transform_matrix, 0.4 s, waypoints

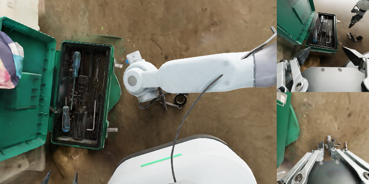R 335 -45 106, 1 3 -100, 2 -100 -3, 14. L 127 332 294, 72 -26 -64, -34 -94 0, 101. Camera 284 -100 849, 4 14 -99, -34 -93 -15
right matrix: 1.000 0.018 0.014 0.335 0.018 -0.999 0.032 -0.045 0.015 -0.032 -0.999 0.106; gripper: 0.014
left matrix: 0.607 -0.336 0.720 0.127 -0.215 -0.942 -0.259 0.332 0.765 0.002 -0.644 0.294; gripper: 0.101

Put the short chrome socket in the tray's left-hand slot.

right matrix: 0.997 0.077 -0.004 0.317 0.077 -0.997 0.002 -0.067 -0.003 -0.003 -1.000 0.076; gripper: 0.012
left matrix: 0.608 -0.336 0.720 0.127 -0.215 -0.942 -0.258 0.332 0.764 0.002 -0.645 0.294
